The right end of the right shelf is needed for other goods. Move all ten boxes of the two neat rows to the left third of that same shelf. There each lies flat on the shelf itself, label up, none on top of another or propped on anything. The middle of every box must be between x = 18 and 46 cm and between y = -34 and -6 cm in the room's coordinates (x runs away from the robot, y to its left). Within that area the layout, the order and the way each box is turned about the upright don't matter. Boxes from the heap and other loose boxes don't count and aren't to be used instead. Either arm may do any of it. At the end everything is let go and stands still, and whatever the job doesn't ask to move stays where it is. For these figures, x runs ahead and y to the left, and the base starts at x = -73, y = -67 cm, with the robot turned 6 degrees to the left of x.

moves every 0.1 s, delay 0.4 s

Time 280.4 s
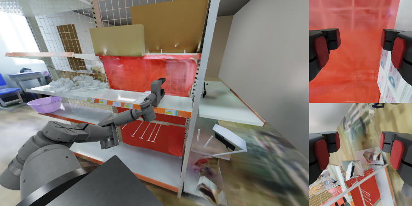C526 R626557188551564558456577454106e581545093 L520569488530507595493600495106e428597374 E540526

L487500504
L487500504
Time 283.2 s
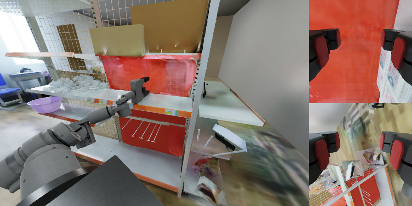C526 R626557188551564558456577454106e581545093 L482569501530507595493600495106e392591369 E540526

L490500503
L488500503
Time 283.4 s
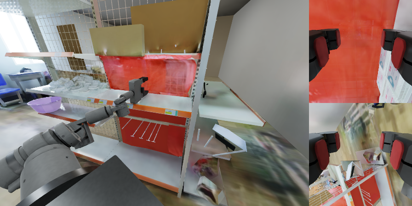C526 R626557188551564558456577454106e581545093 L479569501530507595493600495106e389590368 E540526

L487501504
L487500504
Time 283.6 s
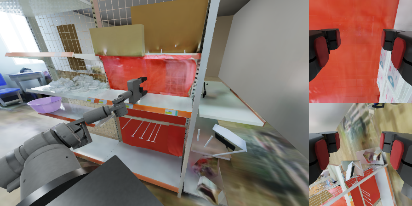C526 R626557188551564558456577454106e581545093 L477569502530507595493600495106e387590367 E540526

L487500504
L487500504
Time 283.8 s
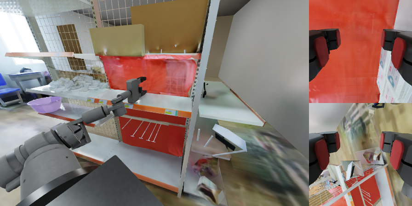C526 R626557188551564558456577454106e581545093 L475569503530506595493600495106e386590366 E540526

L487501504
L490501503
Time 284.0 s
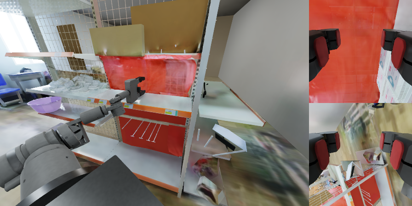C526 R626557188551564558456577454106e581545093 L471569504530507595493600495106e384589365 E540526

L490500502
L488501503
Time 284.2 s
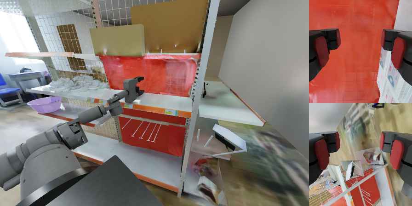C526 R626557188551564558456577454106e581545093 L469569504530507595493600495106e382589364 E540526

L487501504
L487501504
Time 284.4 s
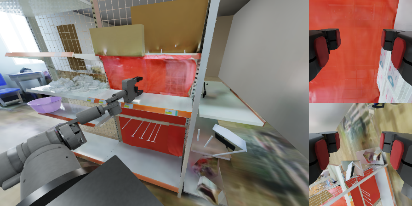C526 R626557188551564558456577454106e581545093 L466569505530507595493600495106e381589363 E540526

L487501504
L487500504
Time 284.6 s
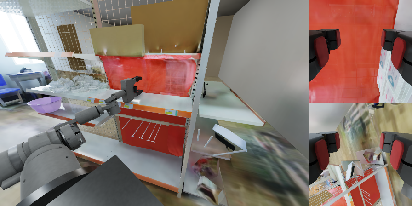C526 R626557188551564558456577454106e581545093 L464569506530506595493600495106e379589362 E540526

L487501504
L490501503
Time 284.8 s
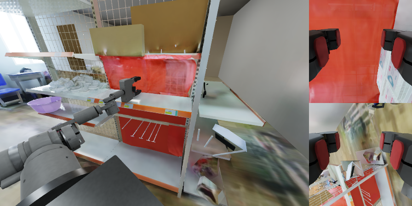C526 R626557188551564558456577454106e581545093 L460569507530507595493600495106e378589360 E540526

L490500503
L488500503
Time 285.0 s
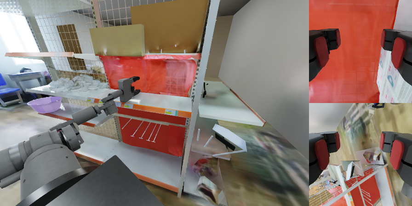C526 R626557188551564558456577454106e581545093 L458569508530507595493600495106e377589359 E540526

L487501504
L487501504
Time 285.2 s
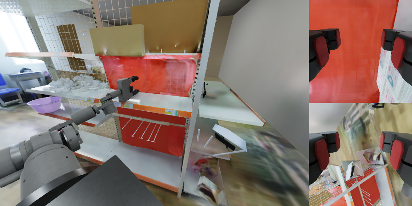C526 R626557188551564558456577454106e581545093 L455570509530507595493600495106e376589358 E540526

L487501504
L487501504
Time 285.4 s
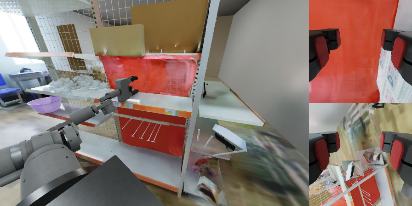C526 R626557188551564558456577454106e581545093 L453569509530507595493600495106e375588358 E540526

L488500503
L490500503
